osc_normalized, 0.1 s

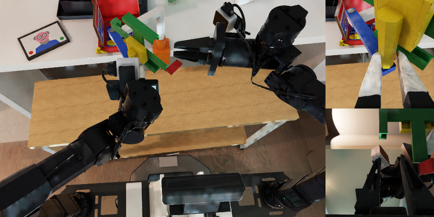R 290 1 322, 15 99 -3, 2 -3 -100, 26. L 315 103 225, 97 -3 -24, -3 -100 2, 20. Camera 6 55 705, 38 -3 -93, -6 -100 0

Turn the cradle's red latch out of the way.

[-0.034, 0.002, -0.025, -0.007, 0.004, -0.115, 0.46, 0.000, 0.000, 0.000, 0.000, 0.000, 0.000, 1.00]
